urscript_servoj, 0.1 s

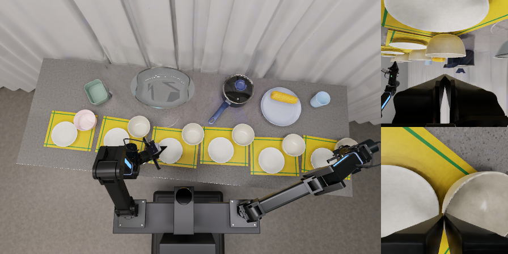R joints -63 162 138 -49 0 91, 264 -780 70, 12 -27 -95, 41 -86 30, 2. L joints 1 122 19 59 54 38, 285 113 113, 43 -80 -41, 88 48 -2, 0. Camera 144 -4 1238, 21 -1 -98, 0 -100 1
servoj([-1.1008, 2.8202, 2.4161, -0.8545, -0.0036, 1.5932]) # right
rq_move(250) # right
servoj([0.0180, 2.1226, 0.3332, 1.0274, 0.9415, 0.6672]) # left
rq_move(255) # left

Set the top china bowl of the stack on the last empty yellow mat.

servoj([-1.1013, 2.8333, 2.4249, -0.8670, 0.0020, 1.5910]) # right
rq_move(255) # right
